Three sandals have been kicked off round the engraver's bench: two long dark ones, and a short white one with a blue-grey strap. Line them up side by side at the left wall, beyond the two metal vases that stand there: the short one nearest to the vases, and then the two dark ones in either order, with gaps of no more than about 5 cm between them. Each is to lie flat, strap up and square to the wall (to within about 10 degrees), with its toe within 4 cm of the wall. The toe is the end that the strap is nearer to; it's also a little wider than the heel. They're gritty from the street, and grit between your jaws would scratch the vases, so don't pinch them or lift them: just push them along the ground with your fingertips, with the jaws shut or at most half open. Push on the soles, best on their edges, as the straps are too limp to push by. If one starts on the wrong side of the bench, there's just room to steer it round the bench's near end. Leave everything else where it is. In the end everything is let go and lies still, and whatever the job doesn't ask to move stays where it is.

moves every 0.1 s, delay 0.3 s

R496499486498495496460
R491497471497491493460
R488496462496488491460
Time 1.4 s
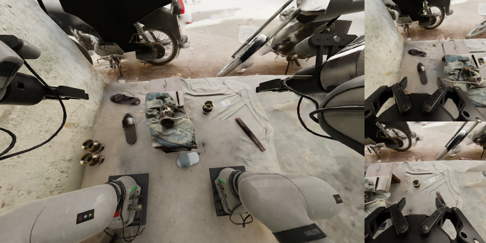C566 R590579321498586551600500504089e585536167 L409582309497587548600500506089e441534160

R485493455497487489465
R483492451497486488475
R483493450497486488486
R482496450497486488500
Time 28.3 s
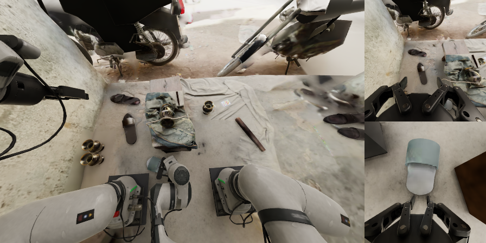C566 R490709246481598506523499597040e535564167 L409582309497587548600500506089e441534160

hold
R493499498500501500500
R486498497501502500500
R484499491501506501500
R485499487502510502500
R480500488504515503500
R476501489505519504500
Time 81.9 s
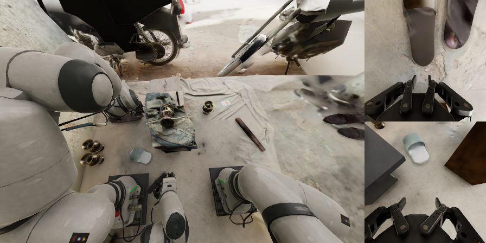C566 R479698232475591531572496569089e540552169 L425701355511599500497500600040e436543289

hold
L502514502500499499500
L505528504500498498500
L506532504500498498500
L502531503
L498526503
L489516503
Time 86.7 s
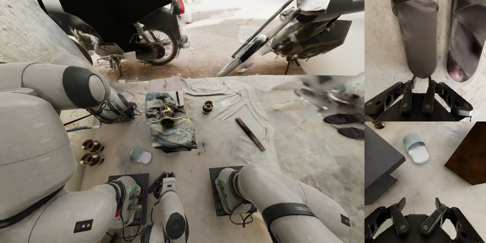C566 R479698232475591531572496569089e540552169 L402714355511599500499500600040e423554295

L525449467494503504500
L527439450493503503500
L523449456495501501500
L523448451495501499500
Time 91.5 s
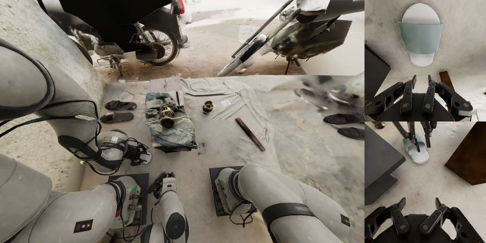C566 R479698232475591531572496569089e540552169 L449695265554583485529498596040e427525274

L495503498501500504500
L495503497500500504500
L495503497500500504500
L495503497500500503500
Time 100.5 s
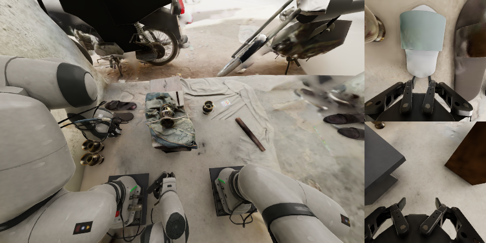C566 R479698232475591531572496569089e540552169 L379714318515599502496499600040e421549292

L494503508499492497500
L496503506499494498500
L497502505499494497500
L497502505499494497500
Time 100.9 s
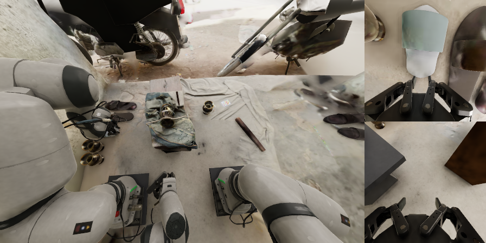C566 R479698232475591531572496569089e540552169 L376715322514599503485500599040e420551293

L496502505499494497500
L497501504499495497500
L500501502499497497500
L503501500499499497500
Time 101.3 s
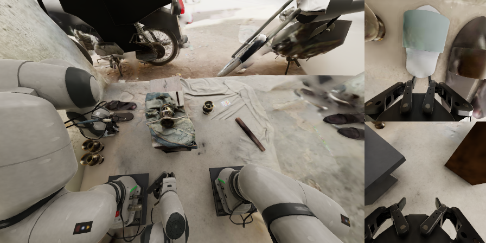C566 R479698232475591531572496569089e540552169 L373715323514599503478500597040e420552294

L504501499499500497500
L505500499499501497500
L505500499499501497500
L505500499499501497500
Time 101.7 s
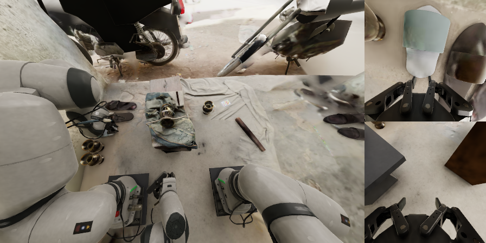C566 R479698232475591531572496569089e540552169 L372715324514599504474500596040e419553294

L505500499499501497500
L505500499499501497500
L505500499499501497500
L504500499
L503500499
L502501499
hold
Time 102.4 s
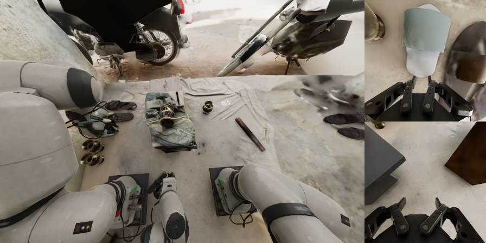C566 R479698232475591531572496569089e540552169 L373715324515599503474501597040e419553294

hold
hold
hold
L512493500
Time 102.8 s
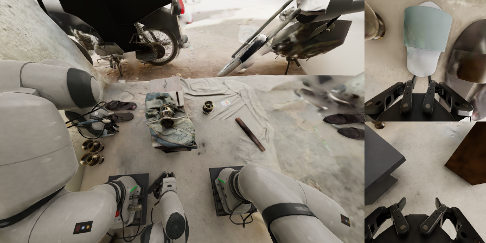C566 R479698232475591531572496569089e540552169 L373715324516599503475502597040e419553294

L523487500
L525482504
L524476506
L521460510499502503500
L518445512498505507500
L518434514498506509540
L521428514499507510540
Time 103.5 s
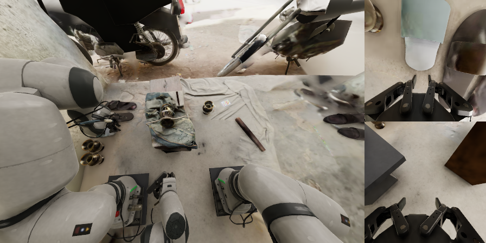C566 R479698232475591531572496569088e540552169 L378713327516599502475502597040e423551293

L523428512500507510540
L523430510500507510536
L523432509501506510527
L523433509501506509518
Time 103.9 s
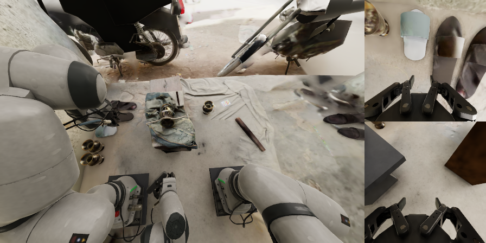C566 R479698232475591531572496569088e540552169 L380697334507600498482503598057e432542288

L524438508502506507508
L524443507502506506500
L520461501502504503500
L515477495
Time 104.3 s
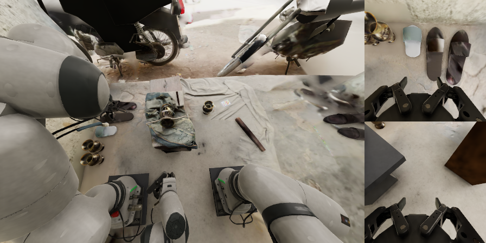C566 R479698232475591531572496569088e540552169 L384678341494600497490502599089e442532279

L511490492
L508495491
L508495493
L509495496
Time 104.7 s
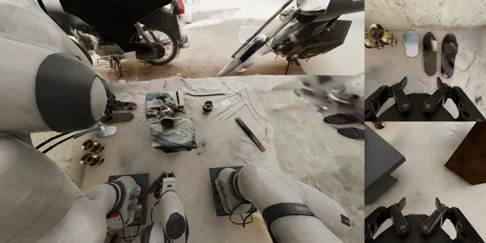C566 R479698232475591531572496569088e540552169 L388667344488599498494501600089e447526271

L509494497
L509494497
L509494497
L509494497
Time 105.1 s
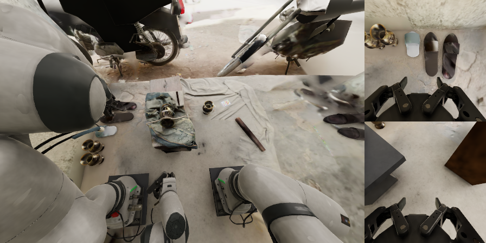C566 R479698232475591531572496569088e540552169 L387668342488599498494502600089e446526271

L509494497
L509494498
L506495498
L503497499
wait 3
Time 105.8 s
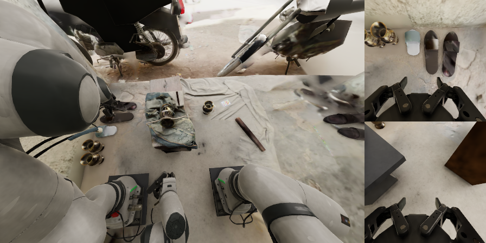C566 R479698232475591531572496569088e540552169 L390666342490600499494501600089e446524269

L499500502
L499500502
hold
hold
hold
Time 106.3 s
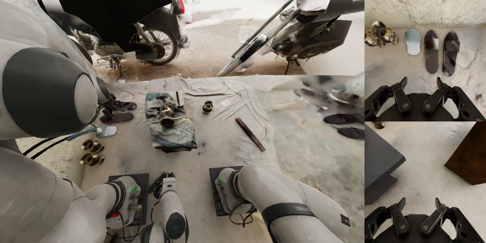C566 R479698232475591531572496569088e540552169 L390666341491600499494501600089e445523269

hold
hold
hold
hold
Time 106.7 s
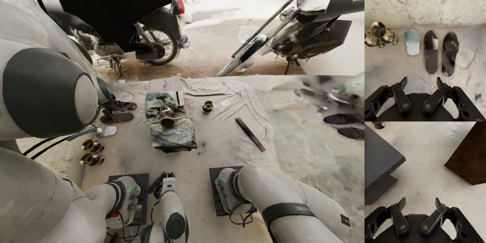C566 R479698232475591531572496569088e540552169 L390666342490599499494500600089e446523269

hold
hold
hold
hold
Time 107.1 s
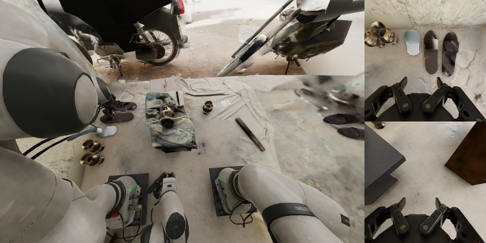C566 R479698232475591531572496569088e540552169 L390666342490599499494500600089e446523269

hold
hold
hold
hold
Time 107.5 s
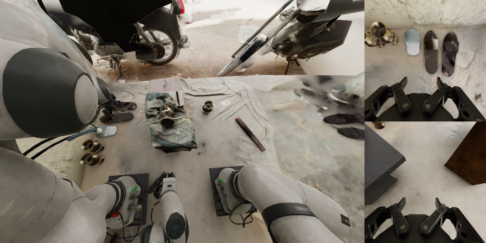C566 R479698232475591531572496569088e540552169 L390666342490599499494500600089e446523269

done
